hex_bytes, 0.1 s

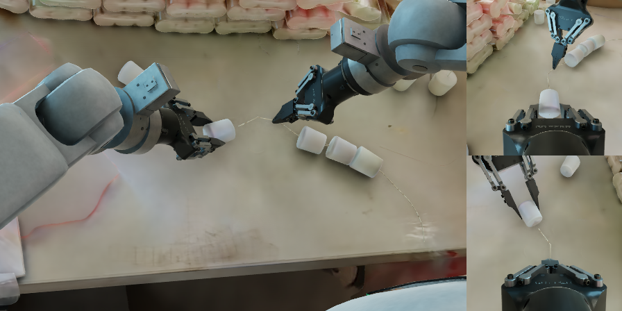R 203 833 466, -46 89 2, 4 0 100, 0. L 104 827 432, 63 70 33, 47 0 -89, 37. Camera 861, 14 89 43, 99 -16 0

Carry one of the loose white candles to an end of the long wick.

800800800800800800FFF818809821803808801BD3
